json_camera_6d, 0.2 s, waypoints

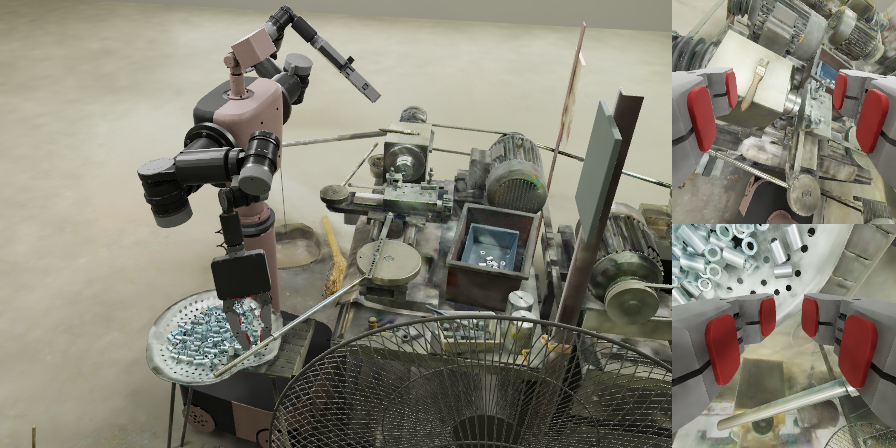R -221 334 1718, 16 96 24, 98 -17 3, 31. L 137 -443 2177, 73 67 13, -2 21 -98, 106. Camera 1318, 0 -83 -56
{"right": {"position": [-0.221, 0.334, 1.718], "rotation": [-0.067, -0.232, 0.970, 0.985, -0.173, 0.027], "gripper": 0.031}, "left": {"position": [0.137, -0.443, 2.177], "rotation": [0.682, -0.711, -0.170, -0.024, 0.210, -0.977], "gripper": 0.106}}

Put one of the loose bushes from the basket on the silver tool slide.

{"right": {"position": [-0.221, 0.338, 1.724], "rotation": [-0.071, -0.233, 0.970, 0.984, -0.173, 0.030], "gripper": 0.048}, "left": {"position": [0.137, -0.443, 2.177], "rotation": [0.682, -0.711, -0.170, -0.024, 0.211, -0.977], "gripper": 0.106}}
